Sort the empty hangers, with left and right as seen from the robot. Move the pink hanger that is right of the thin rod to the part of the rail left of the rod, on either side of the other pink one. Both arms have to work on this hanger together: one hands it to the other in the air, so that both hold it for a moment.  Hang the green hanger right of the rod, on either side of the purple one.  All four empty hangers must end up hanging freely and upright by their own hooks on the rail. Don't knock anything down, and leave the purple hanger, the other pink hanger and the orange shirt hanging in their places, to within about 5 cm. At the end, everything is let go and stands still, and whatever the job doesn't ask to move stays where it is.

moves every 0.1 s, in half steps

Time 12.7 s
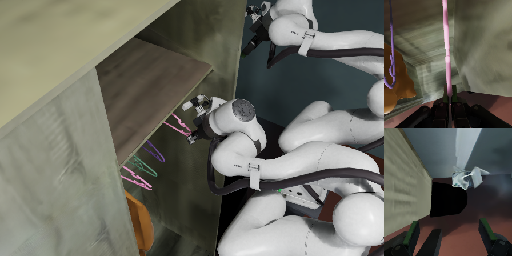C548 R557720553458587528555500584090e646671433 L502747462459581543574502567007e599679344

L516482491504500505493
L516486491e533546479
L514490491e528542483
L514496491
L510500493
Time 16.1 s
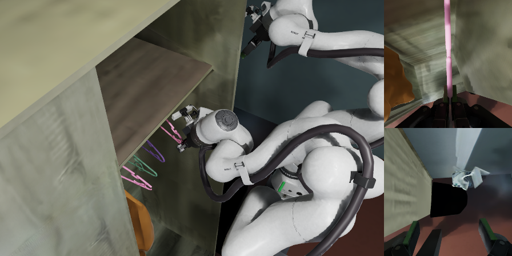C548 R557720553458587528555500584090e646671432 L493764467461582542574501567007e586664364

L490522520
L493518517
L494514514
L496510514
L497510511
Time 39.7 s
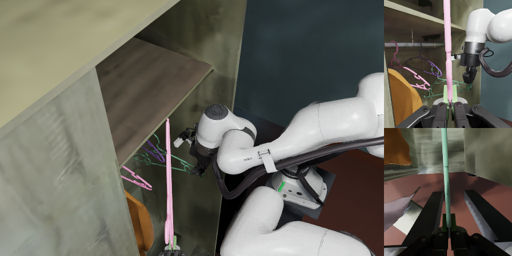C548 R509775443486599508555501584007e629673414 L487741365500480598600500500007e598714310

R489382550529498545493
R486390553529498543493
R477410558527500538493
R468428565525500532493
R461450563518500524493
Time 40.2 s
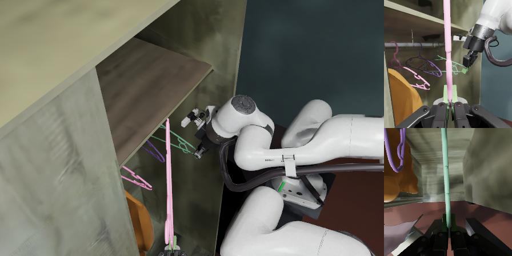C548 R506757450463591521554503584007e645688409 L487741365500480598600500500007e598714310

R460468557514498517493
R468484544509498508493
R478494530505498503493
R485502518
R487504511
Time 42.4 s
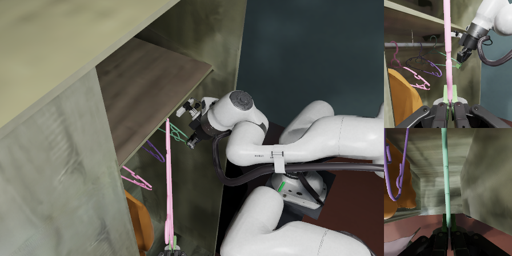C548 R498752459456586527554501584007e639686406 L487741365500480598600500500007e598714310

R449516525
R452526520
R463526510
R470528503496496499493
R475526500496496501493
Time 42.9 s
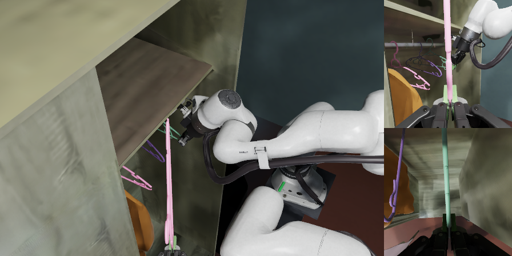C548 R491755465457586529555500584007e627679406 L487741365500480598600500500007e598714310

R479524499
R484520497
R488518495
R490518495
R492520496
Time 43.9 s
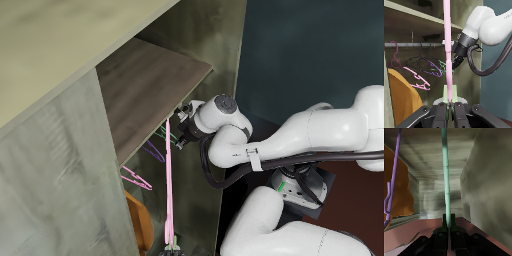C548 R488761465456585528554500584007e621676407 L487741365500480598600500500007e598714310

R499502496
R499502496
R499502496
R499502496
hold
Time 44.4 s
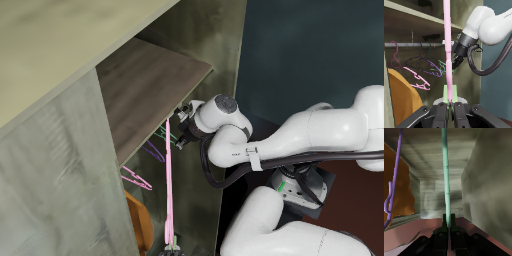C548 R488761465456586527554501584007e621676407 L487741365500480598600500500007e598714310

hold
hold
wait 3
R502502499500500500535
R502502499500500500535
R502502499500500500534
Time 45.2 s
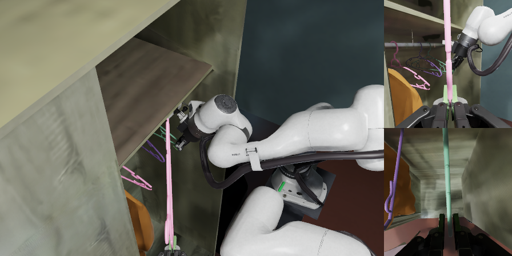C548 R488761464456586526553501585021e621676407 L487741365500480598600500500007e598714310

R501500502501500502524
R501498502501500502516
R501498502501500502507
hold
hold
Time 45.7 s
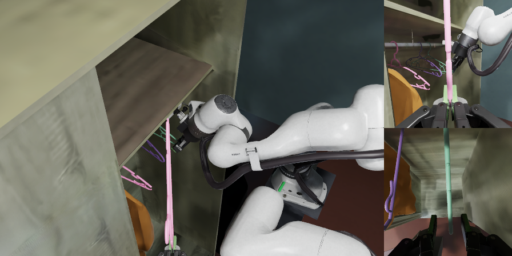C548 R488761464456586526553502585041e621675407 L487741365500480598600500500007e598714310

hold
hold
hold
hold
hold
R513492494
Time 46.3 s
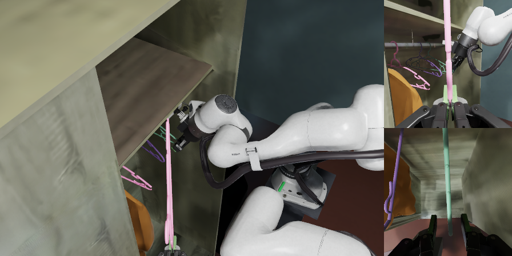C548 R488761465455585527553502585041e622676407 L487741365500480598600500500007e598714310

R523484486
R537474478
R548464472
R554462472
R557462473502502499500
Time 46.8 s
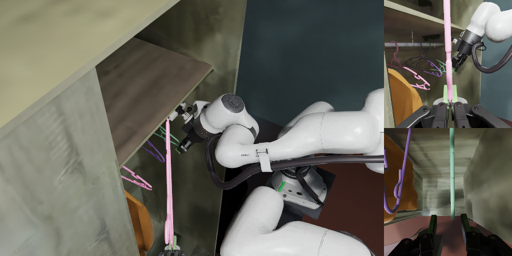C548 R493758460454586524551502586041e630679407 L487741365500480598600500500007e598714310

R557472475504498494500
R556480478505492490500
R562482472505484484500
R567480466506476479500
R572470464505468477500
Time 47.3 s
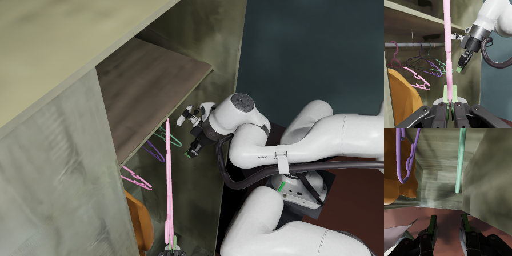C548 R501755453458588521541498591041e642686409 L487741365500480598600500500007e598714310

R575460465505464477500e577538532
R579446477507460481500e579540536 L501498502496502501493
R580436489507458483500 L501496504490504503493
R583426503506454486500 L503490510481508506493
R586424512504452486500 L505484515473512509493
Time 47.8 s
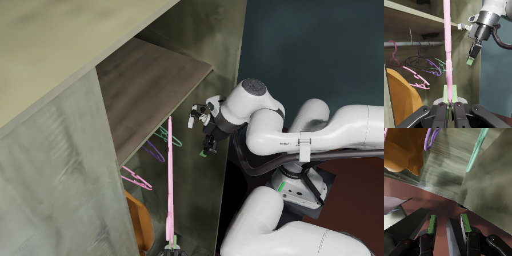C548 R513745447462592510513494599041e655690416 L487741365502483599600502498007e598714310

R591424521501450489495 L505480523466516511493
R592426525501450491495 L507478527460518513493
R593430529500450494495 L510478530454520515493
R596434530501450496500 L510478532452522515493
R597436534499450498500 L513480534452524515493
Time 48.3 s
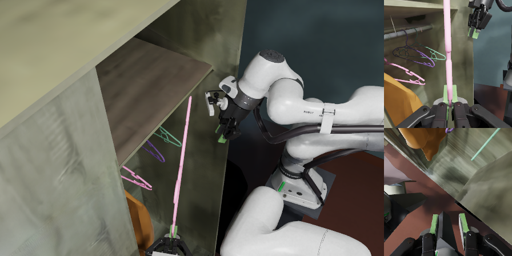C548 R525733450464593497482496598036e664694425 L488737369511506599599509488007e597709311

R600438535499450498500 L515482535452526515493
R600438537500450500500 L519486538452530515493
R600440537500450500500 L523486539452530515493e469470487
R599442540500450500500 L528490541454532513493e466470486
R600442541497450499500 L531494543454534513493
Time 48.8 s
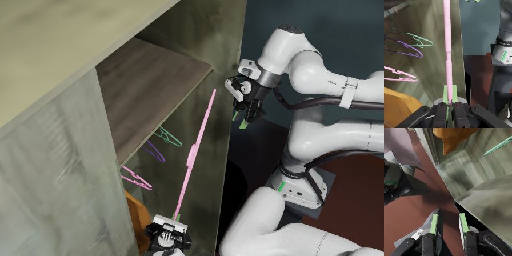C548 R542722456466592481447498585036e673701435 L490733377524538589594513469007e593703310

R595446547497452499500 L531502543457534510493
R592448550497452499500 L529512543459534509493
R583456549497458497500 L529526543464532505493
R574462548497464497500e508490552 L526538542466530505493
R563470545499472496500e503488541 L534550540469526502493
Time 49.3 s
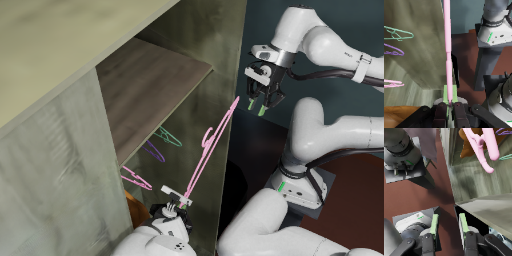C548 R555714461470590468426499567036e676703445 L494735384534557575587511452007e587700308

R553476542500478494500 L540558540471522501493
R539484536502488493500 L552560538474518498493
R528492529504494492500 L562560537476514497493
R521496527503498491500 L560552529480510498493
R519500525505500490500 L556544524485506499493
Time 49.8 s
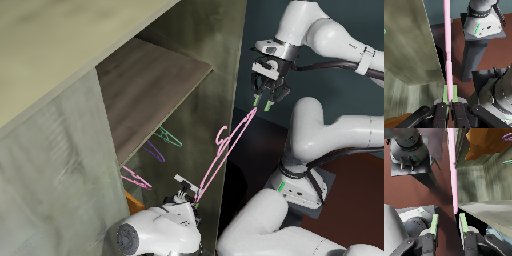C548 R559711463472589464419498559036e677703448 L504745392543566561581502442007e587698309

R517500526503502491500 L536530514490504501493
R517498526503502491500 L521518508494502502493
R513496521502502493500 L512510505
R508496512e496488499 L508506504
R504498505e497492497 L505504503
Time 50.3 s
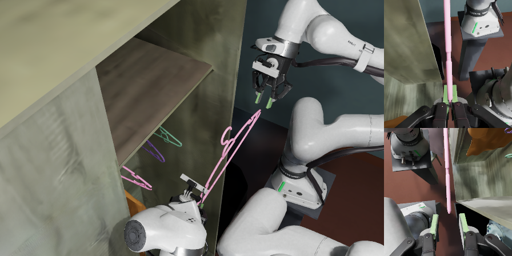C548 R561711466475591466419500559036e677701449 L507747393543567560581501441007e590698310

L505504503
L503504503
L503502501
hold
hold
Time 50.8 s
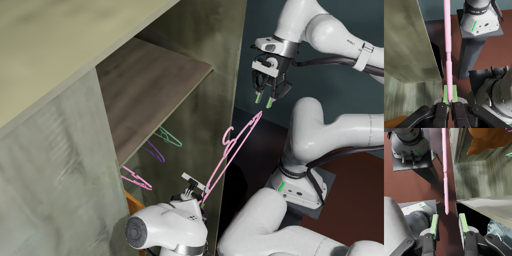C548 R561711466476591466419501559036e676701449 L508748393543569559580500441007e590698311

hold
hold
R497516490
R493530483502502499500
R488544476502502499495
R485550473500502500495
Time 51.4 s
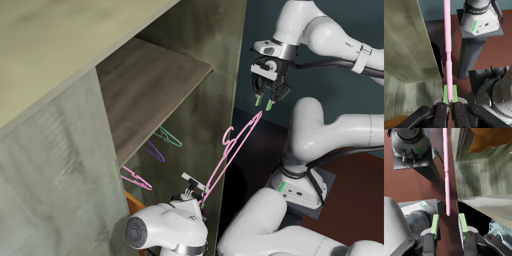C548 R561714465478592466419502559032e676701448 L508748393543569559580500441007e590698311

R483546474
R481540475500504506500
R483526478498502507500e505524471
R483522478499502509500e503524470
R481520479497502509500
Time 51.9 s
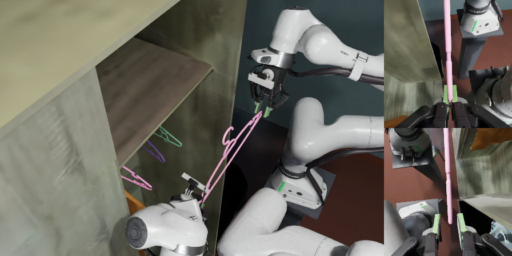C548 R561719463479592467420503559030e677703446 L508748393543569559580500441007e590698311

R481522479499502509500
R481522479499500509500
R481522479499500509500
R481518481497500509500
R482514485497500509500e500514475
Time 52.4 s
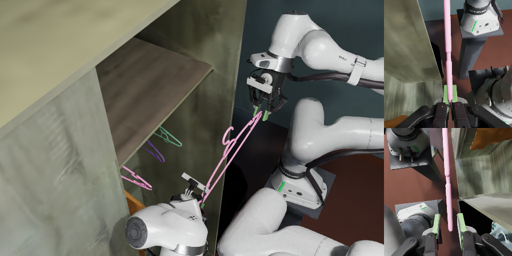C548 R560722462479592467420503560030e677704444 L508748393543569559580500441007e590698311

R483510487497500509500e498512475
R483506487499498509469
R484506488499498509469
R485504486499498509472
R488506489498500507481
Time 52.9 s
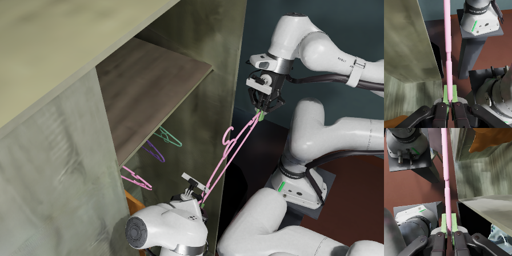C548 R558723461477592467420501560008e676704442 L508748393543569559581500441007e590698311

R494504494499500504490
R496502493499500503492
R496500493498500501492
R496498493498500501493
R496498495
R498498494 L503498503
R498500494 L503498503
R498500494 L503500503
R498500494 L503500503
R499500496 L504500505
R499500496 L504500505
R499500496 L504500505
R499500496 L504500505
R499500496 L504500505
R499500496 L504500505
R499500496 L504500505
R499500496 L504500505
R499500496 L504500505
R499500496 L504500505
R499500496 L504500505
R499500496 L504500505
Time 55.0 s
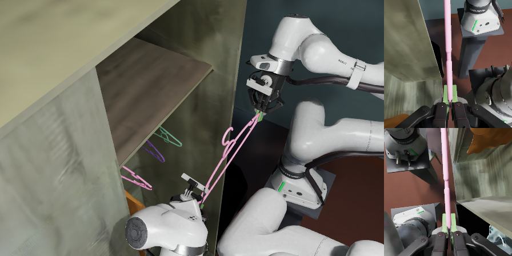C548 R558723461475591467420500560007e676706440 L507748392542569559581500441007e590698311

R499500496 L504500505499502498535
R499500496 L504500505499502498535
L504500505499502498533
R504500507 L503500503500500500523
R505498509 L500498500500500500513
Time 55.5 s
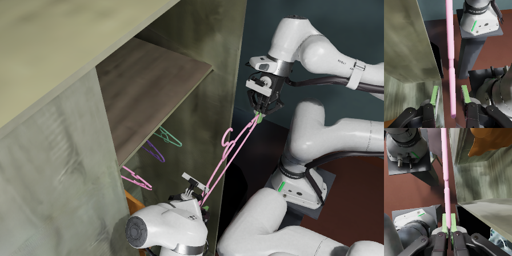C548 R557724459475590465420501559007e676706440 L508748393543569558580500440041e590698311

R505498509
R505498509
R505498509
R505498509
R505498509
R504496507
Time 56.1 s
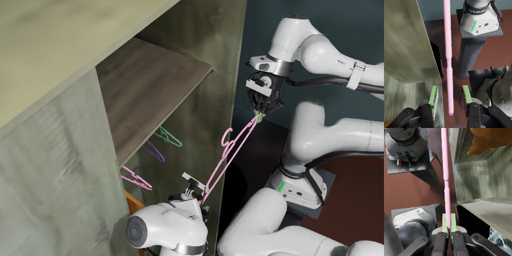C548 R557724460475591466420500560007e676706440 L508748393543569558580500440043e590698311

R503496503
R503498501
L489494487
L481490475
R500504500501502496493 L470486459
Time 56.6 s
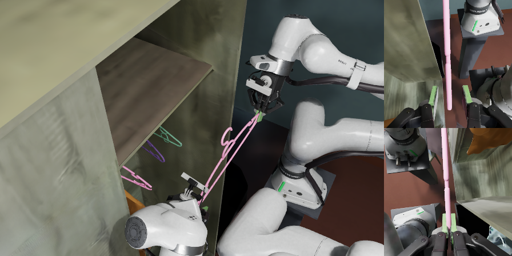C548 R557723461475591467420500560007e676706441 L507747392542569559581501441043e590698311

R497510503504506494493 L464484447
R490518501511514488493e483482468 L459492440499500498500
R480526498516520484493e476474457 L456500436499500498500
R470538497520528479493 L450514430504496499500
R458546501522534478493 L446526423507490502500
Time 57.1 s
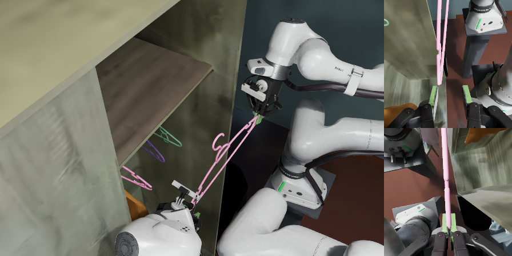C548 R556726460480595476426501568007e675703438 L500743384538568563584503445043e589697310

R448554500522540476493 L440534412511482503500
R439560499520544477493 L434540408516476503500
R431560489516544478493 L437538415518472503510e509508501
R425560482515546481493 L443534428520470502510e509510501
R416556466513548483493 L453526446521468500519
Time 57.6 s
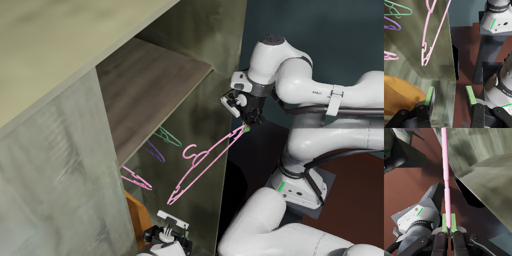C548 R547735458489599495447499585007e666693430 L490746371527559576591509461054e590700310

R407554454512550486493 L463520457524468496511
R400546438509552489493 L472512467529466493521
R394540427508554491493 L480504477535462491513
R394536425503554495493 L484498482537460490525
R394534425500556500493 L487494487539460490515
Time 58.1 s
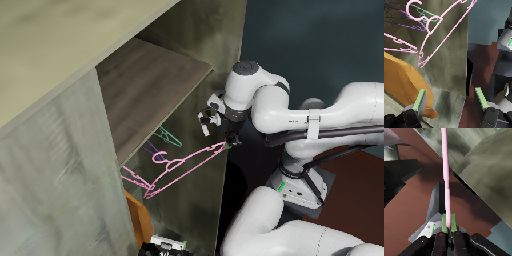C548 R530742446493600505476493597007e653683423 L486746365512543590598509482081e596703313

R396534431497556503493 L489494493540460487514
R397534434494556508493 L491492499540460487505
R398540438491554511493 L495494504536464488500
R397546443490554514493 L496494506532466490500
R397554449488552516493 L498496507527472491500
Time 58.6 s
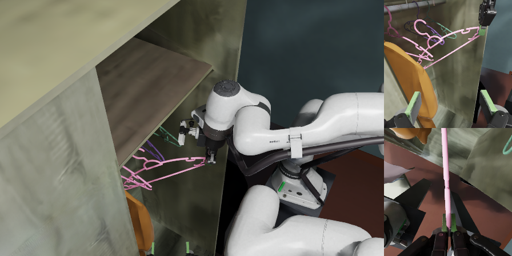C548 R513747432488599505509496599007e641677416 L486744363495522597600503504091e604706320

R395562456487550519493 L498498507523476493500
R395560469488546523493 L496500508515484495500
R395556481491540524493e429488470 L494504508510488497500
R401548492494534527493e436492472 L492504507505492496500
R405542499498530528493 L492506507505494496500
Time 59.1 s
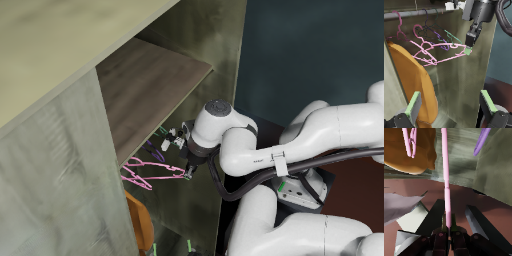C548 R496755425473596505533504594007e631676411 L486743363489516598599501511091e608708324

R418540501502524527493 L492506507506494498500e506518500
R432540503507522527493 L492506507504494499500e506516500
R449536506508518525493 L494506506
R463534510509514522493 L497504503
R476524518507512515493
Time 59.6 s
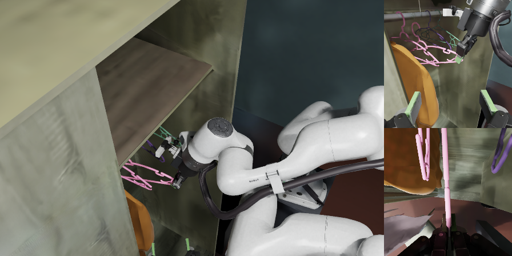C548 R486760420461591510540507591007e627677408 L485743364487514598599500513091e608709324

R486518528505510509493 L501504497
R490514535504508507493 L501504497
R491512537504508505493 L502506499
R493514536503508503493 L502506499
R493514538505506503493 L502506499
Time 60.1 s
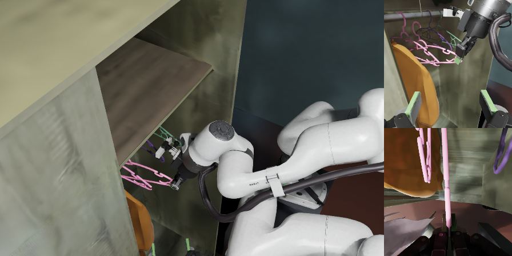C548 R485760420458590511541508591007e627678407 L485743364486514598599500514091e609710324

R494514533505506503493
R497508522
R499504511
hold
hold
